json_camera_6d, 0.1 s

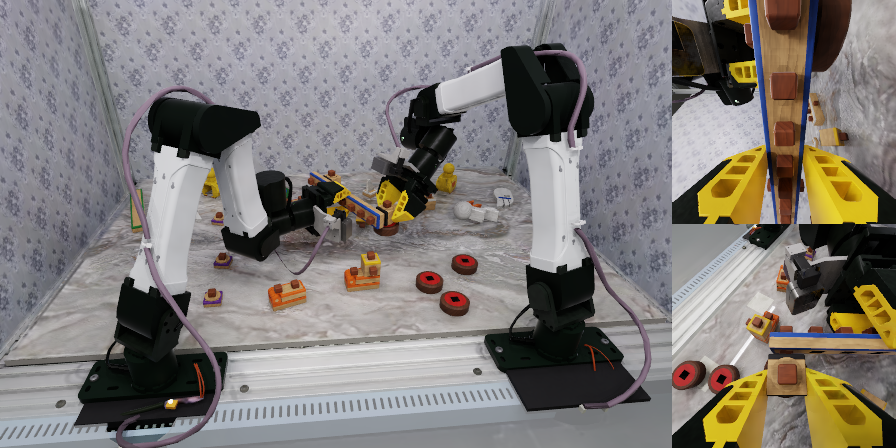R 109 -26 828, -57 82 3, -57 -42 71, 31. L 19 -49 878, 84 -28 46, 1 86 50, 31. Camera 510, 0 -87 -50
{"right": {"position": [0.109, -0.026, 0.828], "rotation": [-0.595, -0.383, -0.706, -0.568, -0.421, 0.707], "gripper": 0.031}, "left": {"position": [0.019, -0.049, 0.878], "rotation": [0.540, 0.420, -0.730, 0.009, 0.864, 0.503], "gripper": 0.031}}

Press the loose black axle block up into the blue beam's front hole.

{"right": {"position": [0.094, -0.027, 0.811], "rotation": [-0.551, -0.445, -0.706, -0.569, -0.418, 0.708], "gripper": 0.000}, "left": {"position": [0.016, -0.058, 0.882], "rotation": [0.574, 0.416, -0.705, 0.017, 0.855, 0.519], "gripper": 0.000}}
